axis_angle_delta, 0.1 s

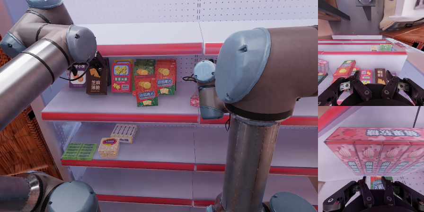R 577 -175 48, 75 -32 -58, 40 92 1, 52. L 377 333 206, 48 -1 -88, 2 100 -1, 87. Camera -344 -3 540, 83 10 -54, 9 -99 -4

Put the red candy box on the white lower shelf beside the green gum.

right position: -1.5 0.6 -0.2; rotation: 0.16 0.99 0.01 2.0; gripper: 5.2
left gripper: 8.8
